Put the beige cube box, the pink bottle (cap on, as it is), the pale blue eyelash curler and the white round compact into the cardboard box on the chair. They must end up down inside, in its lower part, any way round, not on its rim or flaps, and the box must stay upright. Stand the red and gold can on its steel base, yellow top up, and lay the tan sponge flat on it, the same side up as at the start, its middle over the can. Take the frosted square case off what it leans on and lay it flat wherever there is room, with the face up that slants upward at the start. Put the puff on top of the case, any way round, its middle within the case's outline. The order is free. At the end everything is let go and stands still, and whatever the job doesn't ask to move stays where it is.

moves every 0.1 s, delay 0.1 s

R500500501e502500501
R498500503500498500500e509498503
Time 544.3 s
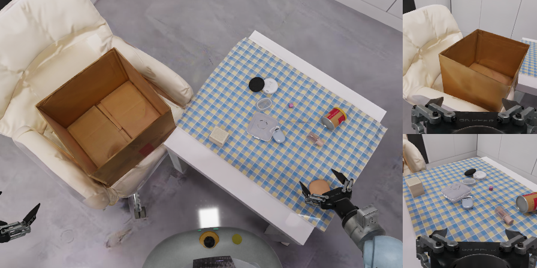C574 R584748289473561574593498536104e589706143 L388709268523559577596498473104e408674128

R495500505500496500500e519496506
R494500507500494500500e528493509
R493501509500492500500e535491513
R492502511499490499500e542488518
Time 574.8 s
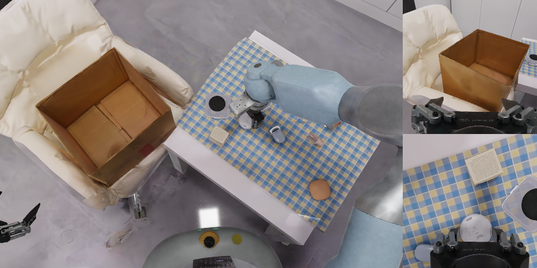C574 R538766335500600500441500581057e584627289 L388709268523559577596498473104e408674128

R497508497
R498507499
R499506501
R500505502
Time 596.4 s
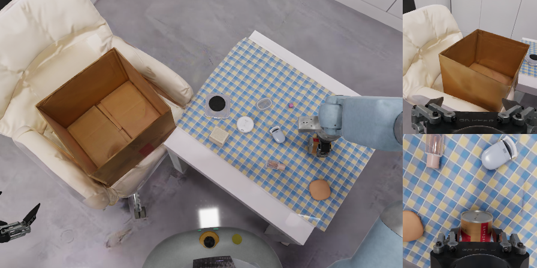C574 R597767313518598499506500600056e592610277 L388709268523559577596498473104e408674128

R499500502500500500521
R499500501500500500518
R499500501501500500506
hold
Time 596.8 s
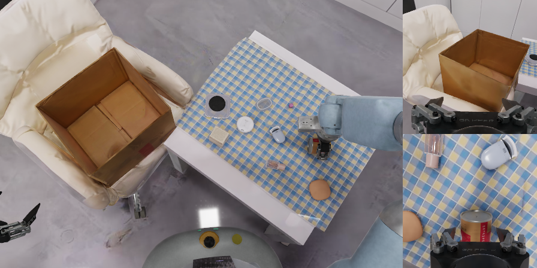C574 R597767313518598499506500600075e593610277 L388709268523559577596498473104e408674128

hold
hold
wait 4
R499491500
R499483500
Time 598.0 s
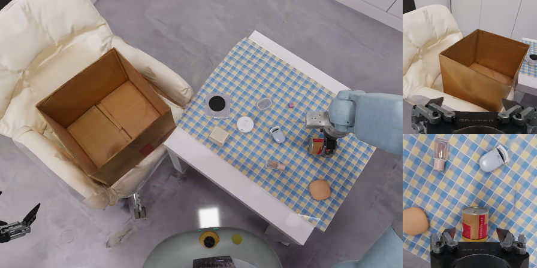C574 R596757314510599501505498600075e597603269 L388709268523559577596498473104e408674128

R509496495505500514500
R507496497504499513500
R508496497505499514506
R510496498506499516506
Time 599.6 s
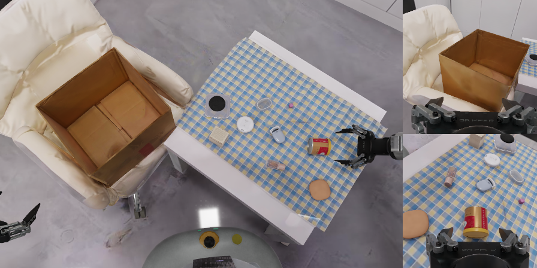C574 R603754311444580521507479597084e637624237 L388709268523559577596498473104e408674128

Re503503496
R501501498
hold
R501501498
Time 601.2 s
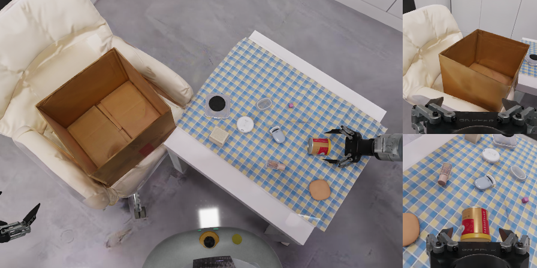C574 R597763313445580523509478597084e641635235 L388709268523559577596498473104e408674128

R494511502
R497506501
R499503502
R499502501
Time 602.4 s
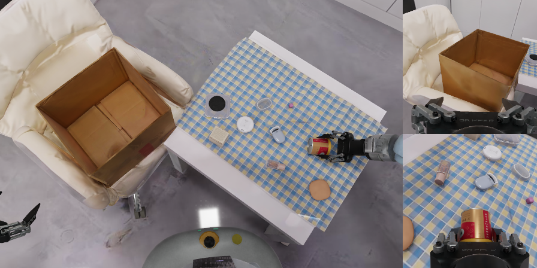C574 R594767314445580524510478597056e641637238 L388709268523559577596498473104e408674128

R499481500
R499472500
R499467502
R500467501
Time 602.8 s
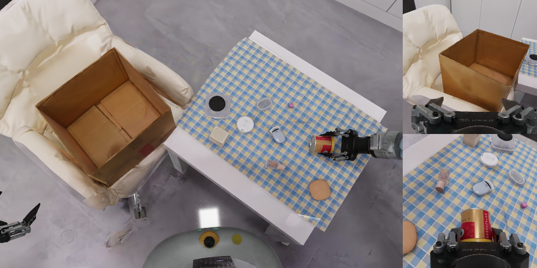C574 R594759314445580523510479597056e641633234 L388709268523559577596498473104e408674128

R500481500
R499494499
R499501497
hold
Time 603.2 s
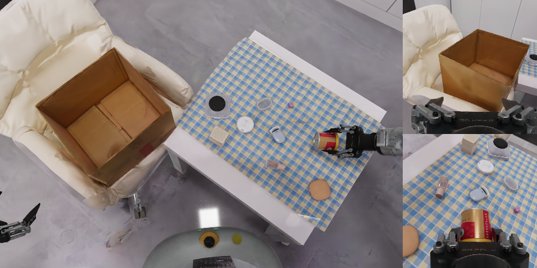C574 R594753314445580524510478597056e640628232 L388709268523559577596498473104e408674128

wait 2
R500500500502498498490
R501500500503496496490
R502499499507493492490
R504500498510491489490
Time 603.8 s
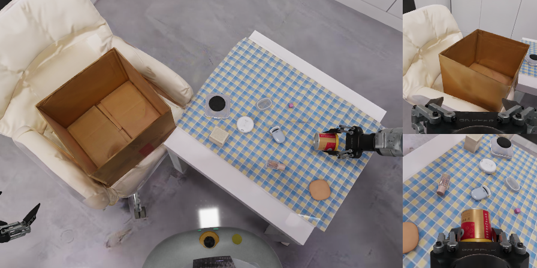C574 R595753314448582525505474596056e639626232 L388709268523559577596498473104e408674128

R502500496510491489490
R503500496510491489490
R503500496511491489490
R503501497511491489490
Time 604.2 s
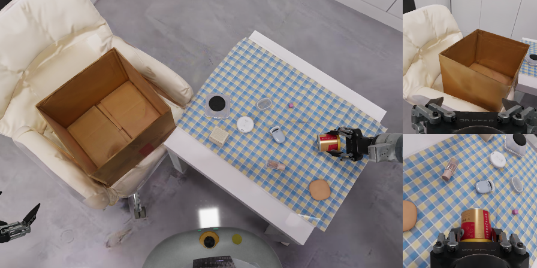C574 R597753314458585532486459590056e637620231 L388709268523559577596498473104e408674128

R502501496510491489490
R502501497510491488490
R502501496511491488490
R502501496511491489490
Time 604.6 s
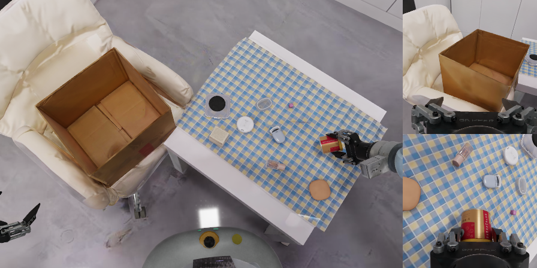C574 R599753314469586541466449579056e635615230 L388709268523559577596498473104e408674128

R503502496510492488490
R503502496510492488490
R501502496509491488490
R503504495509491487490
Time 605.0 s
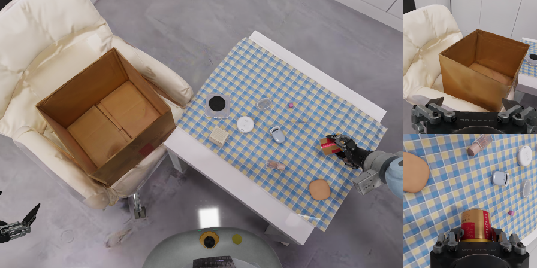C574 R601753313478583552447445565056e634613230 L388709268523559577596498473104e408674128

R503503496509491487490
R503504494508491488490
R503504496508490488490
R504505495508490487490
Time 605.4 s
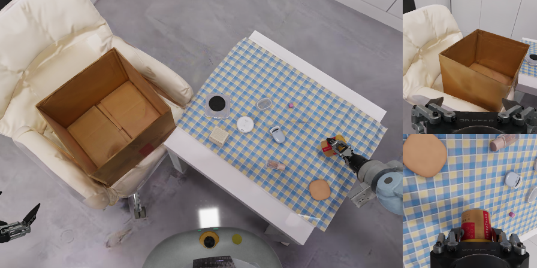C574 R603754312486578561428449548056e633613233 L388709268523559577596498473104e408674128

R504505496508490487490
R503506495507490487490
R504506496507490487490
R503506497506489488490
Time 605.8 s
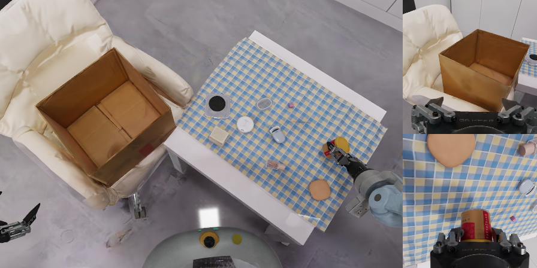C574 R605756312491572569413460530056e632615237 L388709268523559577596498473104e408674128

R503506497505490489490
R504505499505491489490e507512499
R504505499506490489490e510515495
R505505500507490488490
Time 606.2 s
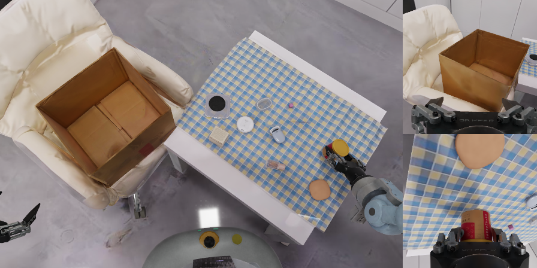C574 R605757311491568573404474512056e633619240 L388709268523559577596498473104e408674128

R506507498507489487490
R503507499507488488490e516522482
R505506500508490488490
R505505502508490488490
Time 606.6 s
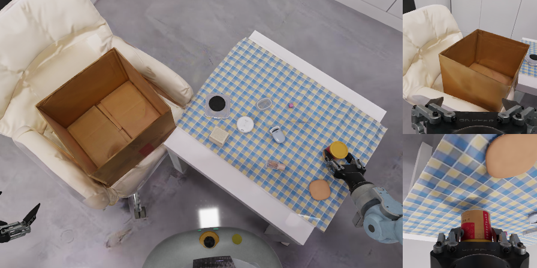C574 R605760310489561579401492493056e638627237 L388709268523559577596498473104e408674128

R504507500504494494490
R504507501e510515482
R501505502e510515478
R501504502
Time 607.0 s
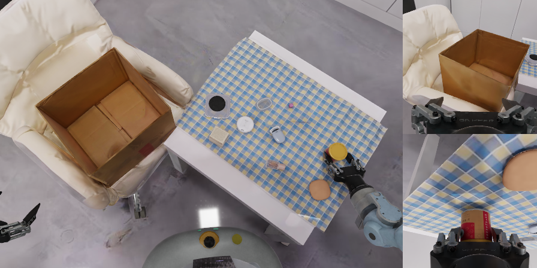C574 R606763310488558580401500485056e642633232 L388709268523559577596498473104e408674128

R502504503
R502506501
R501503501e504509489
R501501501501501500522e503506491
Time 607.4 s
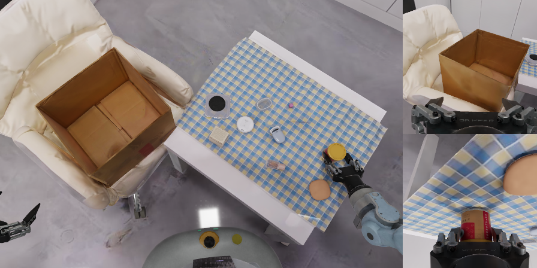C574 R606765310488558581401500485056e644637228 L388709268523559577596498473104e408674128

R502499502501501500522
R502499501501500499519
R501499501500500499506
hold
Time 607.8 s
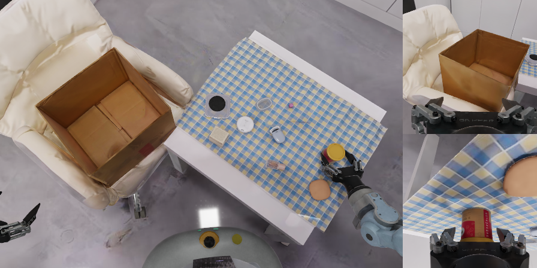C574 R606765310488557581401501485076e644638227 L388709268523559577596498473104e408674128

hold
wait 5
R501491496
R502483491
R499475482496499500500
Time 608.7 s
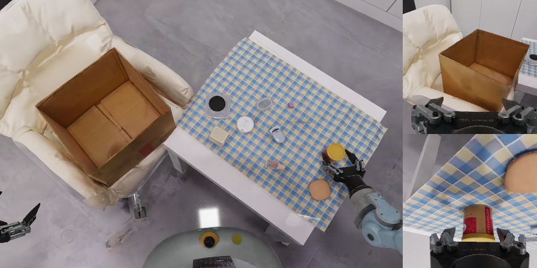C574 R607762309489557581401501486076e643633228 L388709268523559577596498473104e408674128

R497471474491499500500e478444500
R492477474486498499500e477446491
R490488476482498499500
R487493478482497499505
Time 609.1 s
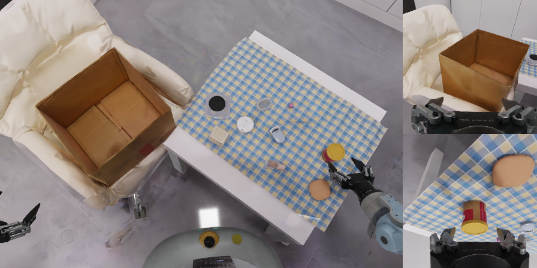C574 R606754299489571570401500485076e634614229 L388709268523559577596498473104e408674128

R486496478482497499505
R485500477481497498508
R485502477482497497505
R484505479484497497506
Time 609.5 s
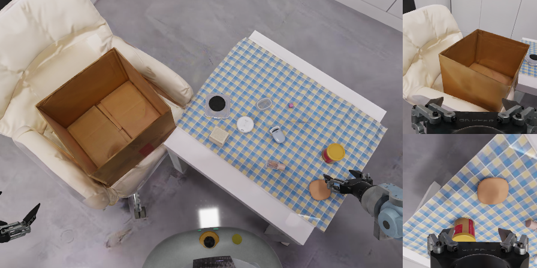C574 R602754289490588547402498482082e625601230 L388709268523559577596498473104e408674128

R486506482487497497500
R492504490493498498500
R495504493496499498500
R496505493495499498500
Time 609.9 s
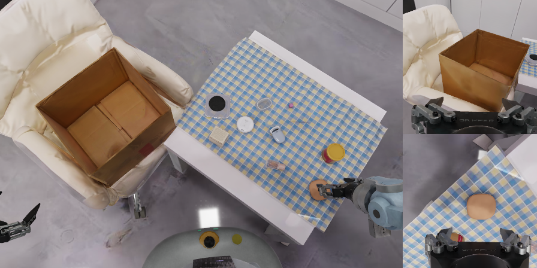C574 R598756282492594532402499479087e622599233 L388709268523559577596498473104e408674128

R494505493494499499500
R496504494495499499500
R499502498
R499503498498500499500
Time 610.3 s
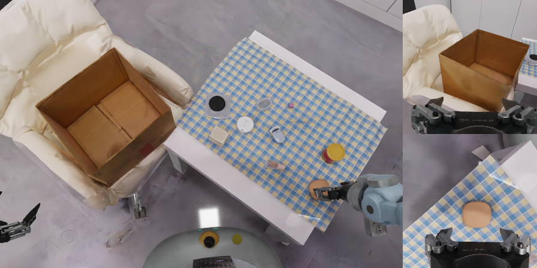C574 R596757279493597525402499478087e622600236 L388709268523559577596498473104e408674128

R499504497497500498500
R498504497497499499500
R498504497497499500500
R498505498497500500500
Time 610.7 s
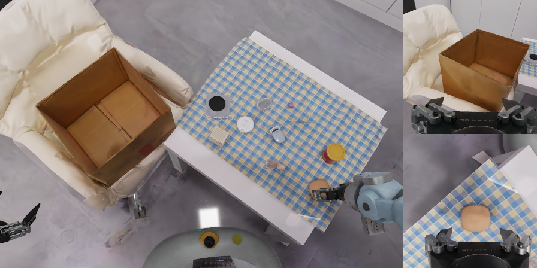C574 R595759278495598520403500478087e622600238 L388709268523559577596498473104e408674128

R498505498497500499500
R499503499
hold
hold
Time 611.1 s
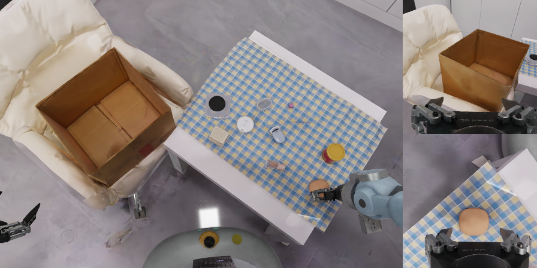C574 R594760277496598517403500477087e622602239 L388709268523559577596498473104e408674128

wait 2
R502504500
R503507499
R502514501500499500500
R502519502
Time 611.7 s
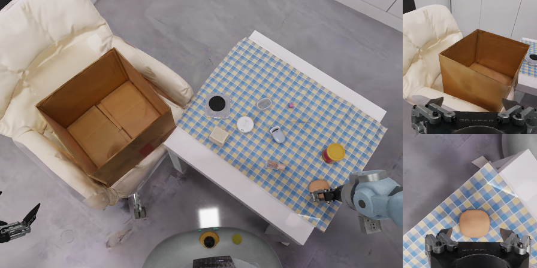C574 R595762276496598517403500477087e623604240 L388709268523559577596498473104e408674128

R501520503
R500519504
R499512503
R500507502
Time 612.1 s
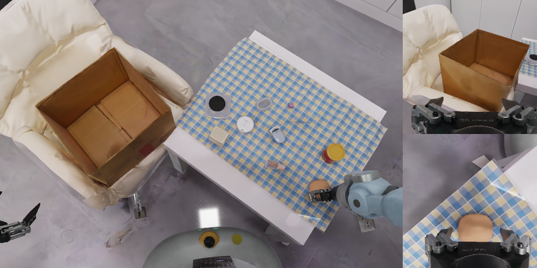C574 R595770277496599517403500477087e628612244 L388709268523559577596498473104e408674128

R500503502
R500502502
R500501502500499500460
R500501501500499500460
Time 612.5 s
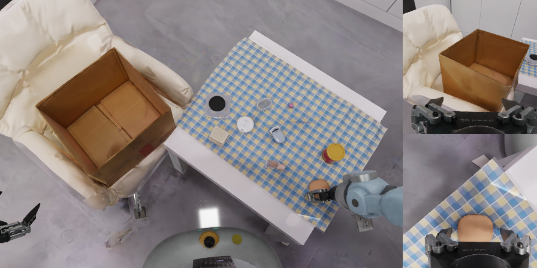C574 R595771278496599517403500477082e628613245 L388709268523559577596498473104e408674128

R500500501500499500460
R500500500500500500460
R500500500500500500460
R500500500501500500460
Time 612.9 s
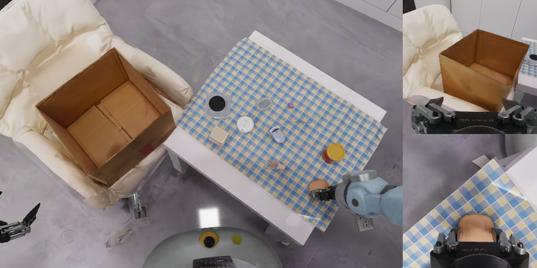C574 R595772278496599516403500476056e628614245 L388709268523559577596498473104e408674128

R500500500501500500460
R500494499
R500488500
R499475500
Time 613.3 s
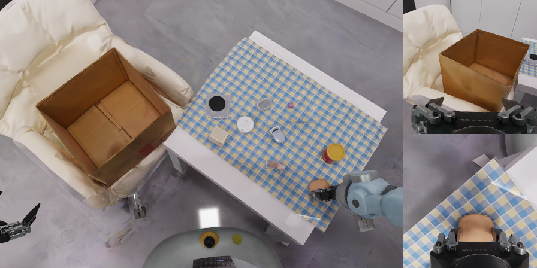C574 R595770278496598517403500476056e627611244 L388709268523559577596498473104e408674128

R499464499
R500459500e471456481
R500459500e469458478
R501476500
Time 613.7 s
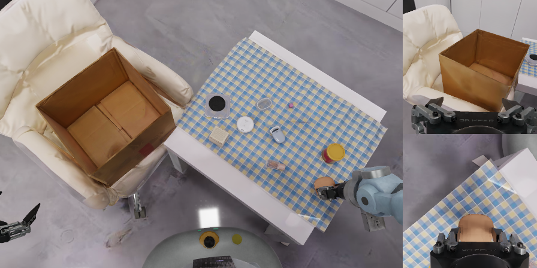C574 R595756278496598517403500476056e619598238 L388709268523559577596498473104e408674128

R500493500
R499500498
hold
hold
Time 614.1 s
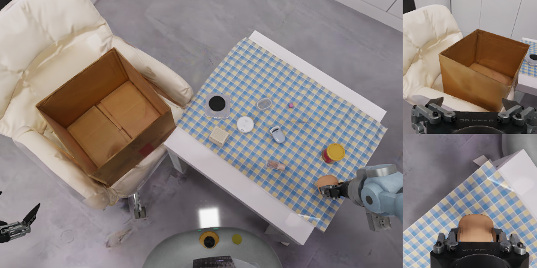C574 R595752278496598517403500476056e615593236 L388709268523559577596498473104e408674128

hold
R502500504
R504499510
R508497521500499500490
R511495528
R514494534501499500490
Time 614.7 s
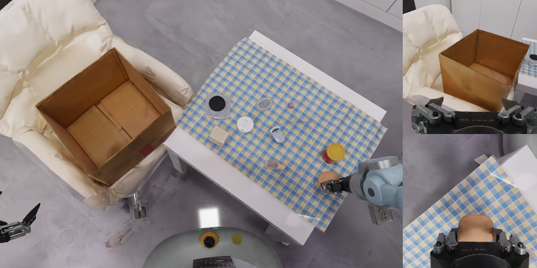C574 R597751283496599516403500475056e616594237 L388709268523559577596498473104e408674128

R514493534
R515494534501498500490
R514496534
R510498522e497502511
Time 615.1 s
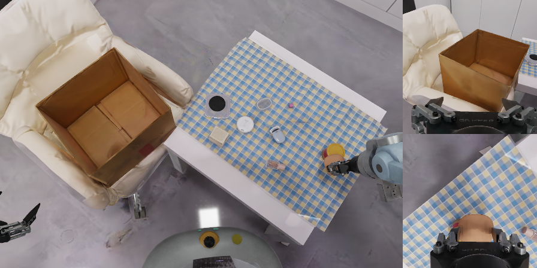C574 R602749295495598516404499473056e616595239 L388709268523559577596498473104e408674128

R508501518e497503512
R507503518
R506502515500499499490
R504503510
